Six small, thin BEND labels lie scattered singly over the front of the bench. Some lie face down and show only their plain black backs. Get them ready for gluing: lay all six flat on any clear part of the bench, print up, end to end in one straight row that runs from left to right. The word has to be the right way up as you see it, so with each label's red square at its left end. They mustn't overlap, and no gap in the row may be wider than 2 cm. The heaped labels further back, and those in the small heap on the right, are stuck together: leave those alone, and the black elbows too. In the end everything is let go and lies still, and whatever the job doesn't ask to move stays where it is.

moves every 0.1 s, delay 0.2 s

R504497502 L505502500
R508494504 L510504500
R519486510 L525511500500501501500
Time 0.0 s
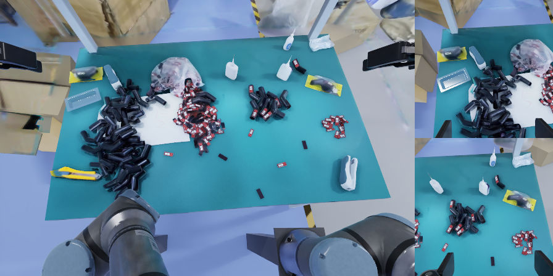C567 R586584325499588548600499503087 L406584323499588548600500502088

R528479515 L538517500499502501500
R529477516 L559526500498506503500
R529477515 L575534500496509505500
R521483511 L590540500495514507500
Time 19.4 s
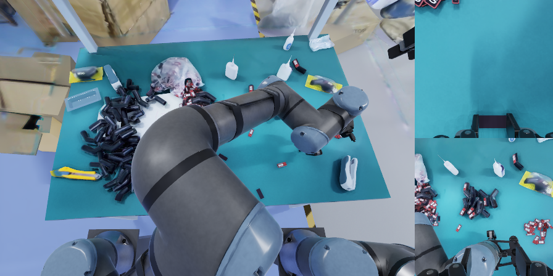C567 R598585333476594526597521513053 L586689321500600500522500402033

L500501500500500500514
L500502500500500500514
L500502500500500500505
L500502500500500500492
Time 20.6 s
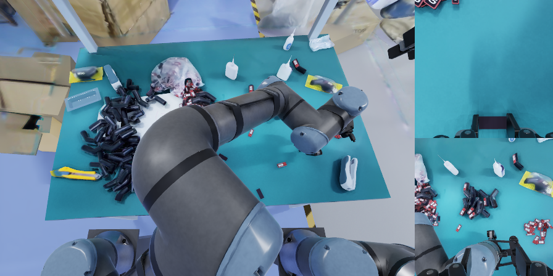C567 R598585333476594526597521513053 L586690321501600500522500402033

L499497500500500501467
L499494500
R497503500 L497485498500497500490
R495507499499499500500 L495475497500494500490
R489518497495497504500 L488462494500489499490
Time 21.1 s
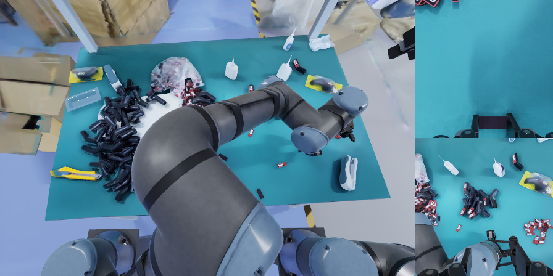C567 R598585333476594526597521513053 L585690321500600500522500402033

R483528495491495508500 L481453490501484499490
R473543491483490516500 L473448486504479495490
R465556487477487523500 L467445483508476491490
R458566483470484529494 L462444481516474482490
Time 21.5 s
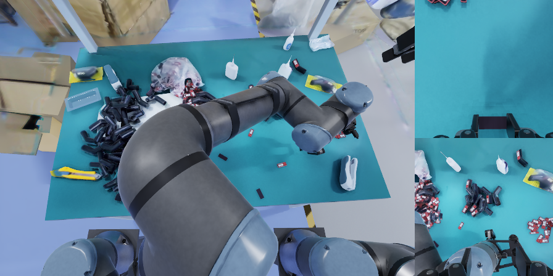C567 R595590332472594521596525515053 L583681319500600501532500405033

R452572481466481534494 L459444479523473474490
R449574478462480537491 L456446478528473465490
R447574477461479538491 L454446477532473458490
R445572474460479539494 L452447476534474452490
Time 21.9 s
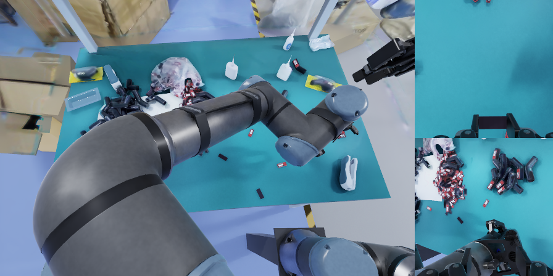C567 R584606328449586491584552518047 L574668315514598516552506415033

R444570473460479540494 L450446475534475449490
R442566470460480540500 L448445474533478445490
R441563468460480540500 L445444473533479442490
R443554465461481539500 L445444474532482439490
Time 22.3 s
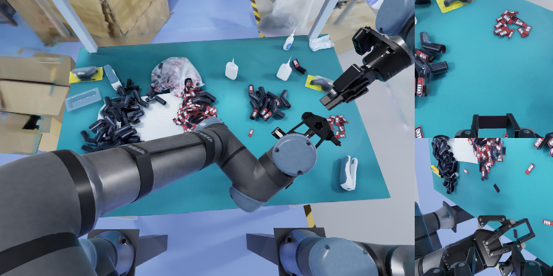C567 R571624322430556455559580509041 L564657311541579546570505429033

R445546463462481537500 L445444475531484437490
R454531466467484532500 L452450480528488442490
R461520469472487527500 L458454485525490446490
R473511477480491519500 L466463489520493456490
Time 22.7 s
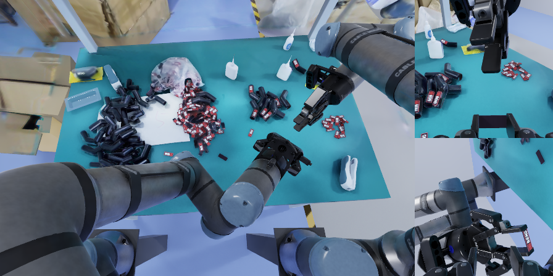C567 R558637313429514431530595488041 L556648307559548565578490438033

R482505485487494512500 L474472492515495466490
R490502491492497507500 L481481494510497477490
R494501495496498503500 L489489496506499487490
R497501497498499502500 L494494498503499493490
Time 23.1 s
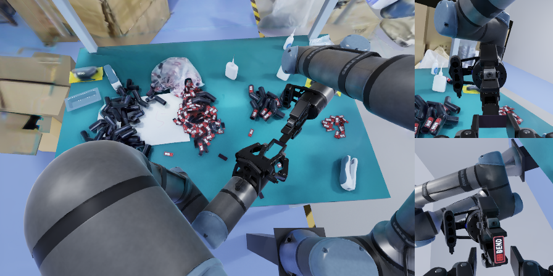C567 R551640308433492426517595475041 L549640305566517574575474439033

R498501498 L497497500502500497490
hold
hold
hold
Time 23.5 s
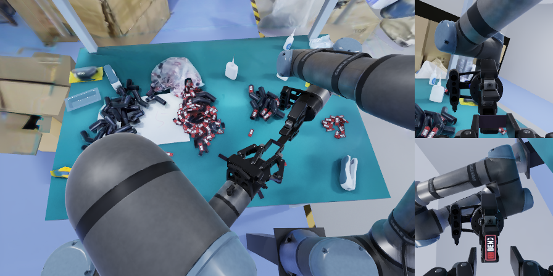C567 R551640308434490425515595474041 L547639304566511574574471439033

hold
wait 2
R499498499
R498497498
R494496493
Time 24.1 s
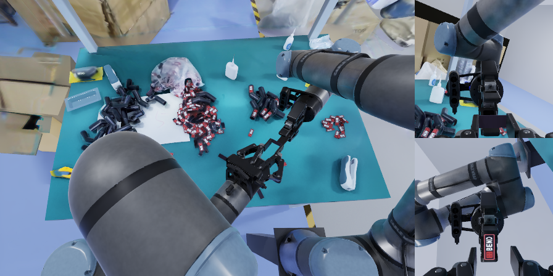C567 R550640308434490425515595473041 L547639305566511574574471439033

R490495489
R488495487
R488496486
R490497489500500500492
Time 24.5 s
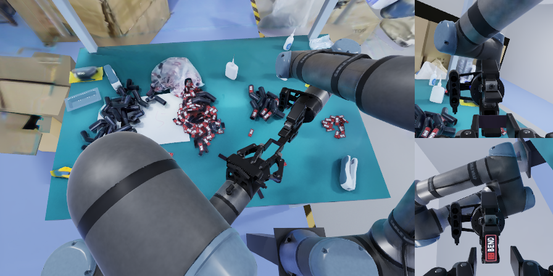C567 R549639306434490425516595473041 L547639305566511574574471439033

R493498492500500500492
R495498496500500500483
R497499498500500500483
R498499499500500500466
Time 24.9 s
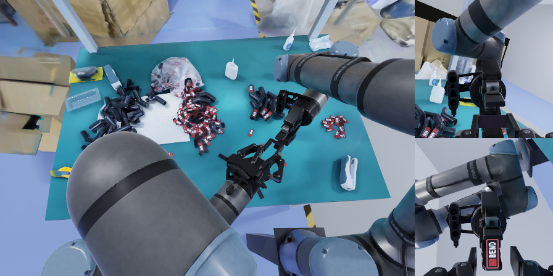C567 R547639303434490425516595473033 L547639305566511574574471439033

R499499500500500500468
R499499500500500500476
R500499500500500500477
R500500500500500500487
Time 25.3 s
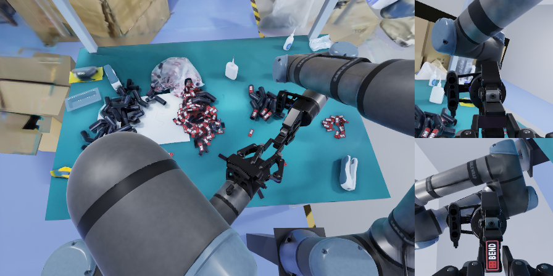C567 R546638303434490425516595473013 L547639304566511574574471439033

R500500500500500500487
R500500500500500500487 L500500500500500500519
L500500500500500500519
R501500501 L500500499499500500519
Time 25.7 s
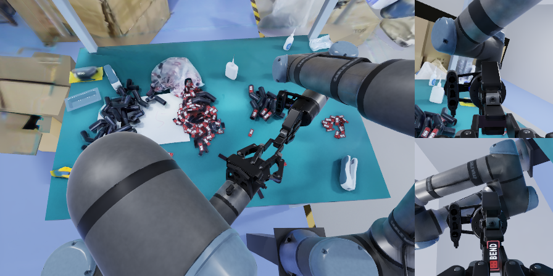C567 R546638303434490425516595473013 L547639304566511574574471439033

R501500502 L499500499498500501519
R508502507500500497490 L495501493494500506514
R514504513500500494490 L490502487490500511500
R526509522499500482490 L485507477483501522500
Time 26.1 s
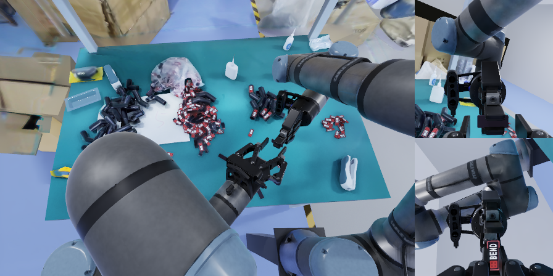C567 R547638303434490425516595473013 L547639304566512574574471439052

R536514529499500471490 L481512468478502530500
R546521533498502455490 L482522462473505540500
R553526534497505442490 L484531457470508546500
R557531534497511432490 L488539458468512550500
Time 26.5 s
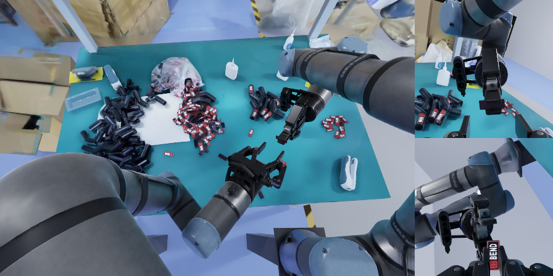C567 R553641308434500425531591472013 L544640299562535570578477442052

R560534533497517426490 L491546458465515554500
R561537531498524424490 L496549460462519556500
R563539530500531422490 L497553460459522557500
R564542530502538422490 L499555462457524556506
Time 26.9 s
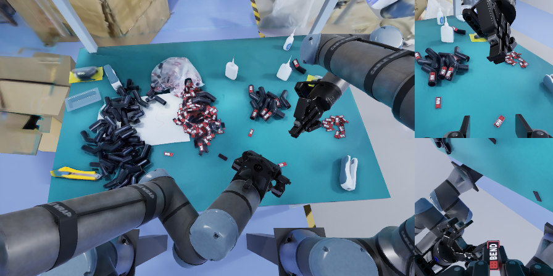C567 R565648315438533429571562467013 L543649292549568555579491440052

R565545529505544423490 L499556463456526555506
R565548529508552426490 L500557466460528548512
R565550529511557428490 L500558469465528541512
R562552527516563433490 L501556475474528530513
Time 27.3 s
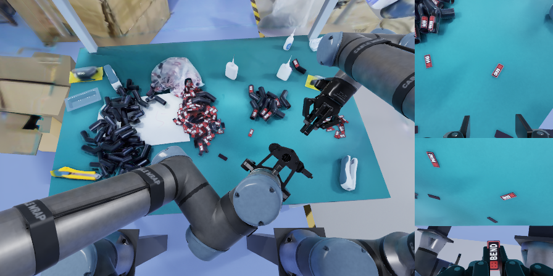C567 R579657321451567444583516447013 L543662285523594525570502429057

R560553526520566438490 L502553481483526519513
R550553522523565446490 L503548488491523510508
R542551519526563453490 L503544493495520505507
R531546514524553464490 L503539496498516502500
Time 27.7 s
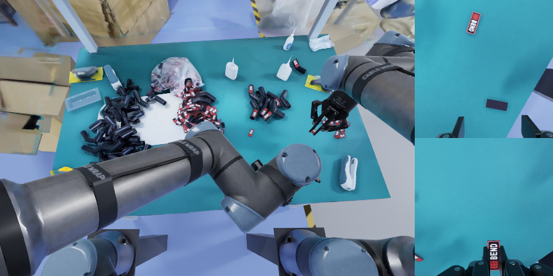C567 R592669326474592470552487416013 L543675279501600502551501414069

R521540509521543474490 L503534498499512501500
R512532505515528484490 L501529498499508500500
R506526503510517491490 L501525499500505500500
R503520501506509495490 L501520499
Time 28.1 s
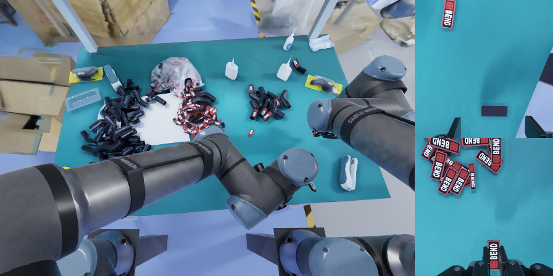C567 R599681329496600495509496401013 L544684278500600500540500408071

R502517500503505497490 L500516500
R501513500 L500512500
R501509500 L500508500
R501506500 L500505500
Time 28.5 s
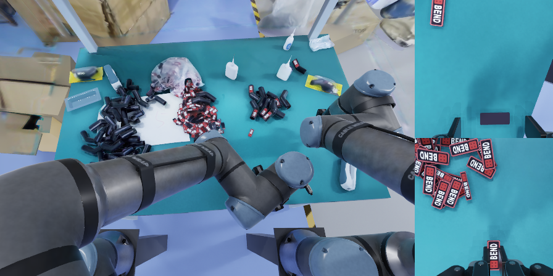C567 R600685330500600500501500400013 L544688278500600500538500408071

R501504500 L500504500
R501502500 L500503500
hold
hold
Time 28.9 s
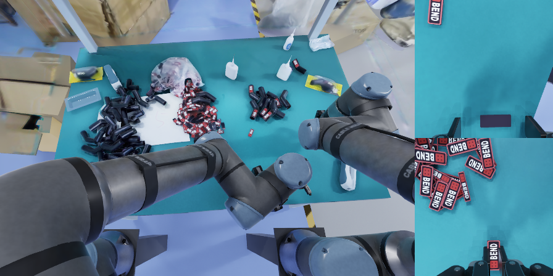C567 R600687330501600501501501400013 L544689278500600500538500408071

hold
hold
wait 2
R500500500500500501515 L500499500500499500480
R500500500500500501515 L500499500500499500480
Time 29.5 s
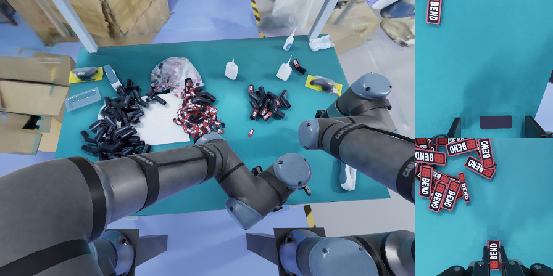C567 R600687330501600500501500400013 L544690278500600500538500407071

R500500500500500501515 L500499500500499500476
R500500500500500500515 L500499500500499500476
R499500500500500500506 L501499500500499500486
L501499500500500500492
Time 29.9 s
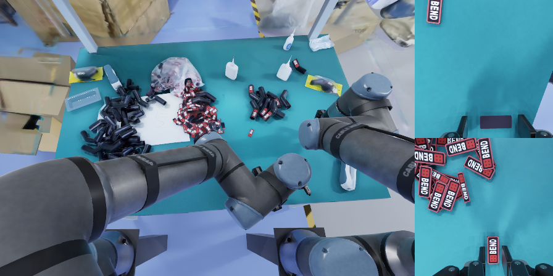C567 R600687330500600500501500400028 L544690278500600500538500408051

L501499500500500500492
L501499501500500500492
L501499501500500500460
L501499501500500500460
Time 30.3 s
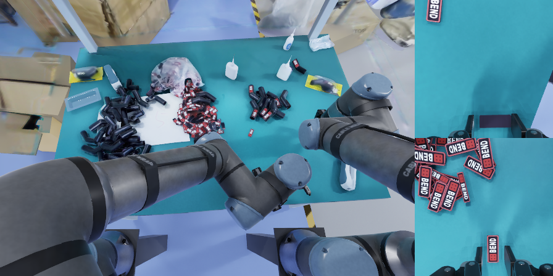C567 R600687330500600500501500400028 L544690278499600500539500408043

L500500501500500500460
L500500500500500500461
L500500500500500500467
L500501500500500500467
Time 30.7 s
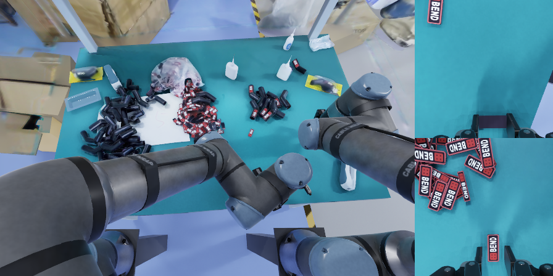C567 R600687330500600500501500400028 L544690278499600500539500408033

R501496500 L500498500500500500467
R500493500499499500500 L500495500
R499483499496493504500 L500487501500498500490
R497473500493487507500 L499479501500495500490
R492460499487475515500 L499469504500491499490
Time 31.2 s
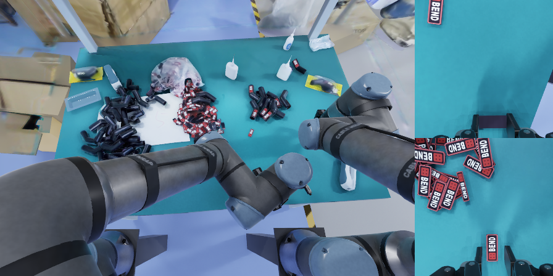C567 R600686330500600500501500400028 L544689278499600500539500408033

R487449497483465522500 L498460506500487499490
R477440494480455532500 L498452510504483495490
R470435492479449539500 L498447514508481491490
R461435489480446547507 L498444518516479482490
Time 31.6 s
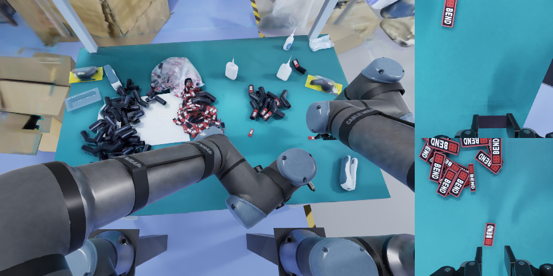C567 R597676329489598487524490404028 L544681279500600500546500411033

R454435487483446553507 L497444521523478475490
R448439485486448559510 L498444524529478467490
R443443483489451563510 L498443526533478460490
R440448481493456567507 L498443528535479455490
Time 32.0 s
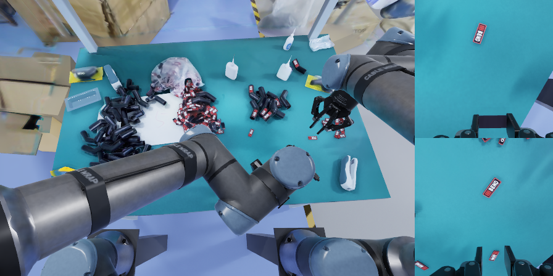C567 R587662326465584459569493428034 L544668284515598516561504421033

R437453480496461571506 L498442529536480452490
R435458477499467574500 L499443531535482449490
R434462474501472576500 L499443533534483447490
R437468471503479578500 L501449534533486446490
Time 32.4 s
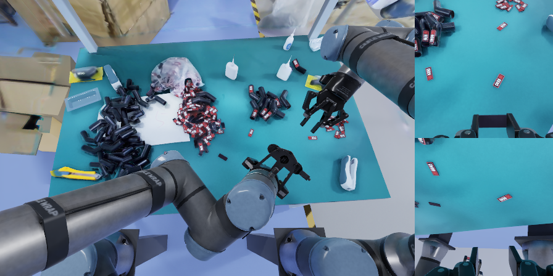C567 R573650320445555437584534457041 L545655291542578547574500433033

R439472469504485580500 L503453535532488444490
R447477470504491573500 L504462532529490448490
R454482472503495568500 L505470529526493452490
R465487477503499554500 L503479521521495462490
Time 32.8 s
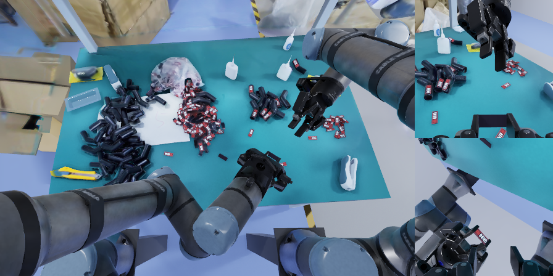C567 R560643314436520426558576470041 L547644299560546566578486439033

R475491483502501540500 L502486514516497471490
R484495489501502526500 L500493508510498482490
R491497494500501514500 L499497503506499490490
R495499497500501507500 L499500502503499495490
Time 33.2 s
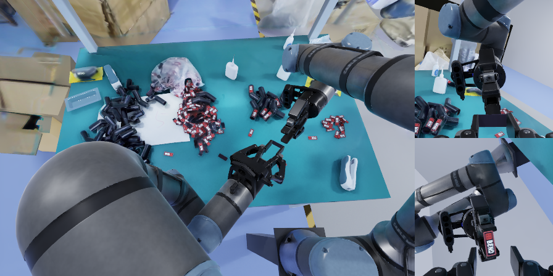C567 R552640309434496425525593473041 L548639304566518573575474439033

R498500499500500503500 L500500501
hold
hold
hold
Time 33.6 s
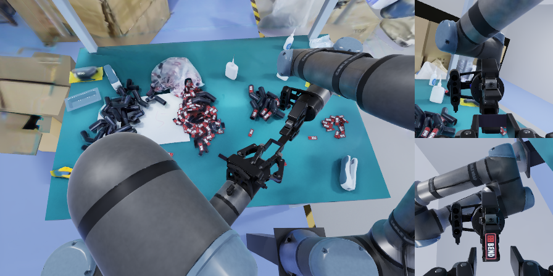C567 R551639308434490425516595473041 L547639305566510575574471439033

hold
hold
hold
hold
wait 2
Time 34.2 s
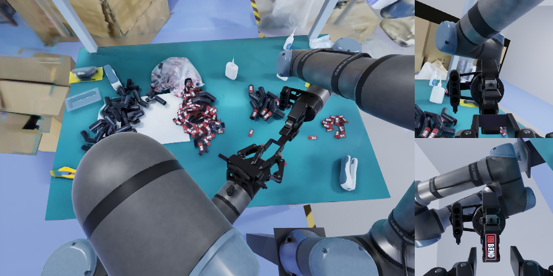C567 R551639308434490425516595473041 L548639305566510575574471439033

hold
R499499499
R497499497
R494498493
R490497488
R489497486
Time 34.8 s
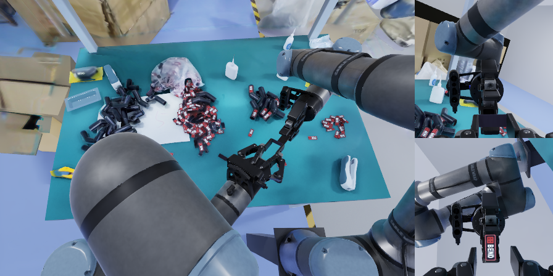C567 R550639307434490425516595473041 L548639305566510575574471439033

R488497486
R490498489500500501492
R493498492500500501492
R496499494500501501483
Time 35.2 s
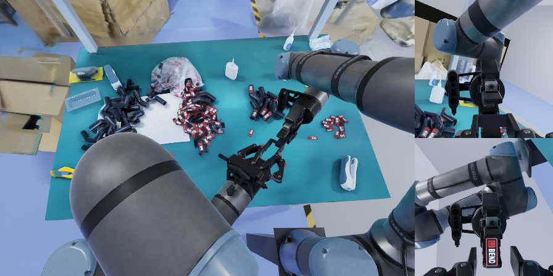C567 R548639304434490425516595473041 L548639304566510575574471439033

R498499496500501500483
R499499498500500500467
R499499499500500500468
R499500499500500500476
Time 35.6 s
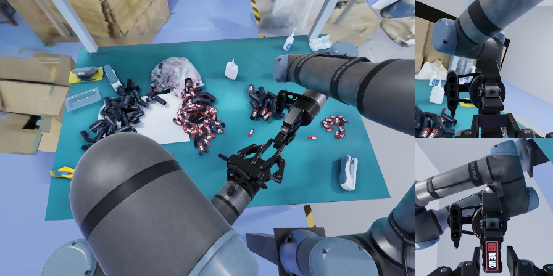C567 R547638303434489426515595473024 L548639304566510575574471439033

R499500499500500500477
R500500499500500500487
R500500499500500500487
R500500499500500500487 L500500500500500500519
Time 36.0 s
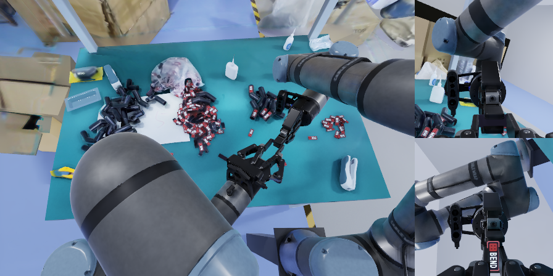C567 R547638303434490426515595473013 L548639304566511575574471439033

L500500500500500500519
R501500500 L499500499499500501519
R501500501 L498500499498500501519
R508502508503500499490 L492501494493500506514
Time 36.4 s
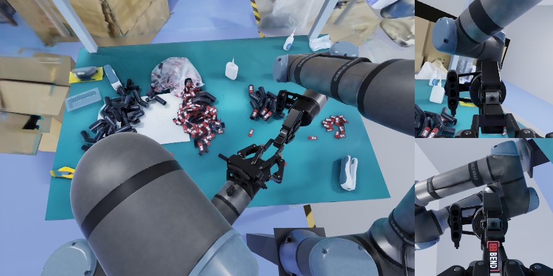C567 R547638303434490426515595473013 L548639304566511575574471439037

R515505514507500499490 L487501489489500510500
R527512524518500497490 L476506485481501518500
R537518532527500495490 L466511483473501525500
R546527536541498493490 L457521487467501532500
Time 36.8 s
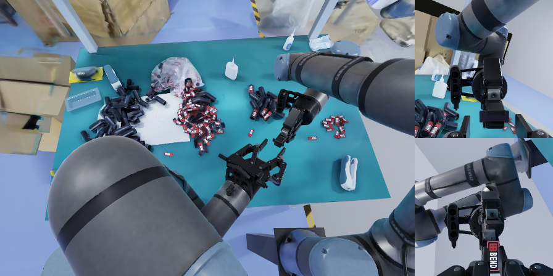C567 R549639305434493425516596476013 L546639303565519574575472441052

R553534539552496491490 L453529492463501536500
R543528531544496492490 L460526494469501529500
R545533531549492491490 L459532500466502532500
R546537529552489489490 L458536504463502535500
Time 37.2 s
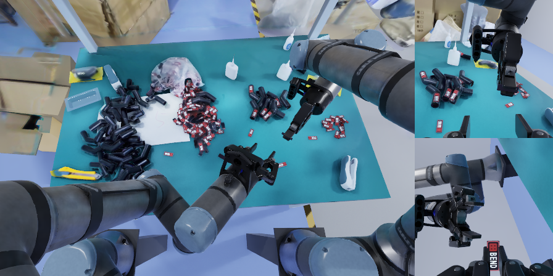C567 R559646313436522426521597511013 L537644301557551564581477447052

R550544529557484487490 L458539509460503538500
R553549531561480484490 L458542512457504540500
R554554531562476481490 L458545513456504540506
R553557530561473479490 L459547514456504540506
